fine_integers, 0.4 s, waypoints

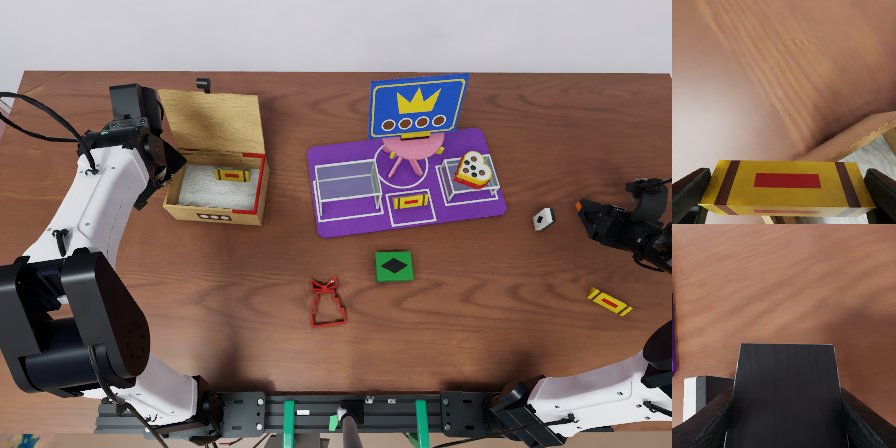R 353 -472 82, 68 13 -72, -12 -95 -28, 44. L 405 376 133, 28 40 -87, 81 -59 -1, 71. Camera 67 36 793, 35 -1 -94, 0 -100 1
35315,-47155,8163,-27044,3117,-10466,4379,40472,37587,13320,-25197,-12822,-6591,7139

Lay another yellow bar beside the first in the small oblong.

34069,-44880,9491,-26863,6507,-7971,0,39214,28685,13343,-26127,-11396,-6880,3050
